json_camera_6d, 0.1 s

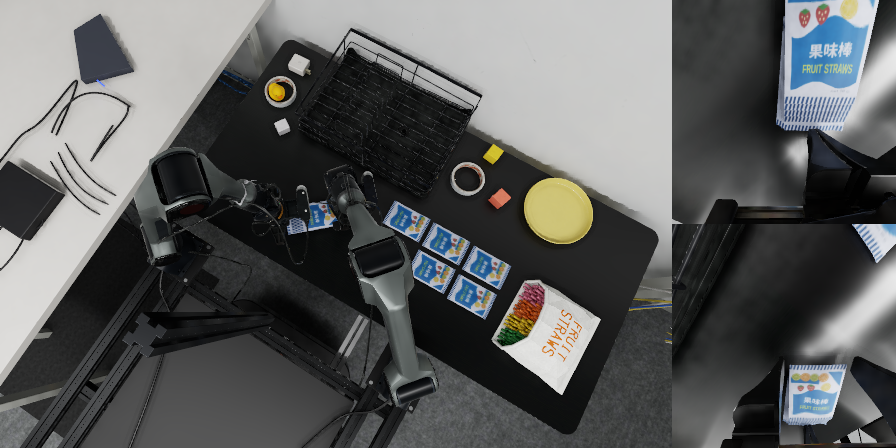R 12 -40 1086, 1 22 97, 17 96 -22, 84. L -142 -7 1090, 8 19 98, 16 97 -21, 0. Camera 1081, 0 -21 -98
{"right": {"position": [0.012, -0.040, 1.086], "rotation": [0.986, -0.163, 0.030, 0.166, 0.961, -0.221], "gripper": 0.084}, "left": {"position": [-0.142, -0.007, 1.090], "rotation": [0.984, -0.170, -0.050, 0.157, 0.966, -0.205], "gripper": 0.000}}

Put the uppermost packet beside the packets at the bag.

{"right": {"position": [0.012, -0.037, 1.091], "rotation": [0.985, -0.167, 0.033, 0.170, 0.960, -0.221], "gripper": 0.084}, "left": {"position": [-0.140, -0.007, 1.092], "rotation": [0.984, -0.168, -0.051, 0.154, 0.967, -0.204], "gripper": 0.000}}
